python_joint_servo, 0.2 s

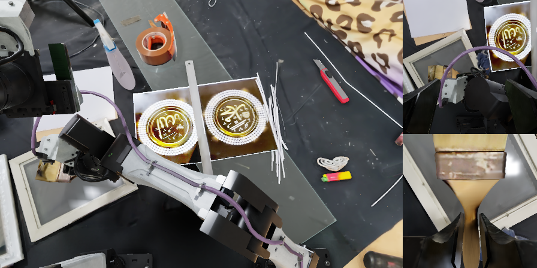R joints 60 128 106 -26 -18 -20, 249 282 100, 5 71 -71, 100 -6 1, 21. L joints 6 88 121 -83 3 4, 309 257 366, 65 2 -76, 2 -100 -1, 87. Camera 77 2 762, 37 -1 -93, -3 -100 0
right.servo_j([1.041, 2.234, 1.853, -0.456, -0.320, -0.344])
right.gripper.move(0.021)
left.servo_j([0.108, 1.529, 2.115, -1.455, 0.052, 0.074])
left.gripper.move(0.087)

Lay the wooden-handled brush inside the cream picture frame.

right.servo_j([1.102, 2.392, 2.062, -0.487, -0.234, -0.278])
right.gripper.move(0.000)
